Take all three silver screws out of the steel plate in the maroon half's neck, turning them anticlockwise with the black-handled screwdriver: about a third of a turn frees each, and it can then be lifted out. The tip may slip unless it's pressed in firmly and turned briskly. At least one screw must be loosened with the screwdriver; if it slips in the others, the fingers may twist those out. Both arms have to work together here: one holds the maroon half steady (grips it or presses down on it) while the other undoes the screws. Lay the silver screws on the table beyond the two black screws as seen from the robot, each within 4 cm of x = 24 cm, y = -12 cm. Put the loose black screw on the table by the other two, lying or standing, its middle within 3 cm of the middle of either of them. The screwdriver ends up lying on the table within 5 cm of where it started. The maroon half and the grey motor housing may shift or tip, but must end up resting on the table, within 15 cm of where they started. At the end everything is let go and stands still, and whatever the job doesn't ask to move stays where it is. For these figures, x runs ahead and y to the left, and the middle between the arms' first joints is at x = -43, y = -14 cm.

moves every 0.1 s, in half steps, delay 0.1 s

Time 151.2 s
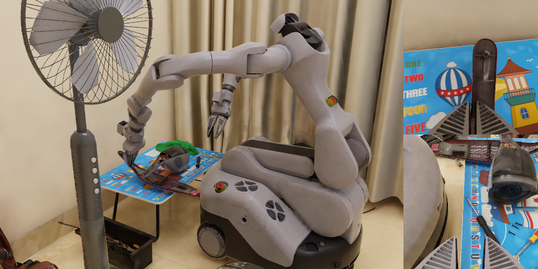C520 R507685750468579447414499550034e612585782 L411702706475587542564483575006e466566622

L490498493
L490500493502496501500
L494500495
L497500496
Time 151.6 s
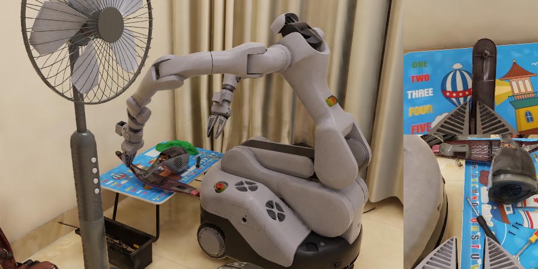C520 R507685750468579447414499550034e612585782 L410702705474587542562482577006e466566621

hold
hold
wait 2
L500500500500500500514
L500500500500500500514
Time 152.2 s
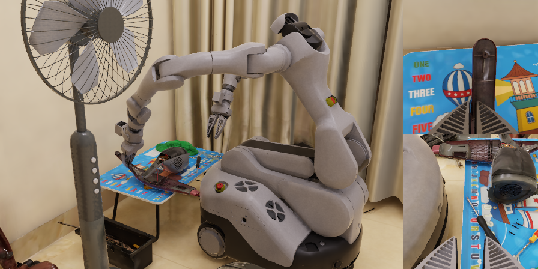C520 R507685750468579447414499550034e612585782 L409702705474587542561482577010e466566621

L500500500500500500510
hold
hold
hold
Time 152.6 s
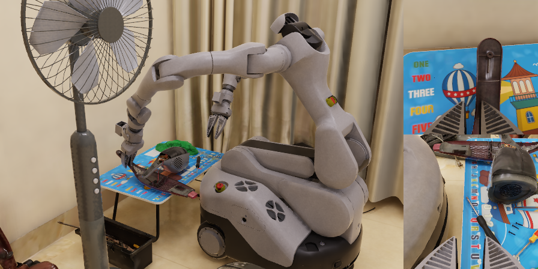C520 R507685750468579447414499550034e612585782 L409702705474587542561482577019e466566621

hold
L507488494
L516476490
L524472487495500511521
L529478485491500520521
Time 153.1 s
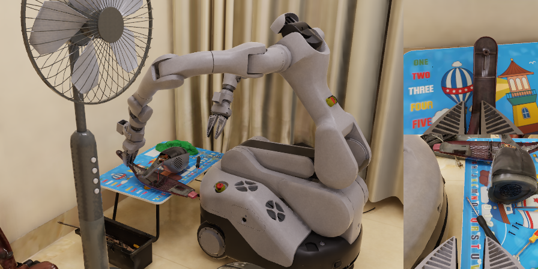C520 R507685750468579447414499550034e612585782 L412699703472587541562483577023e466564618

L523486493493502514513
L518492495493502514500
L516496490492502518500
L526498492492502518500
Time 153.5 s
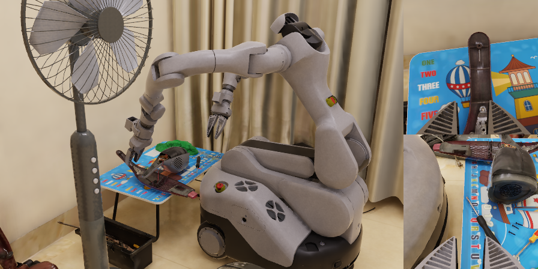C520 R507685750468579447414499550034e612585782 L416697701462585536563496577039e467563613

L519498493493502514500
L515500496495502511500e501512494
L513502495496500509500e500514496
L514504493496500509500
